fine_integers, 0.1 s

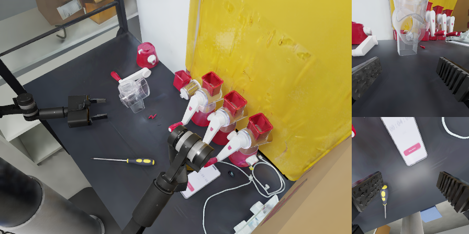R 449 -288 117, 0 -1 -100, -57 -82 1, 80. L 424 163 38, 87 -48 -13, -48 -88 5, 80. Camera 253 -499 947, 35 40 -85, 75 -66 1
44858,-28811,11664,29935,-9284,100,7975,42443,16314,3793,20686,-4771,17937,8000

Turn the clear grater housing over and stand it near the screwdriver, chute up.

44869,-28836,11659,29931,-9286,107,7973,43999,14397,4106,21489,-3936,18473,8000
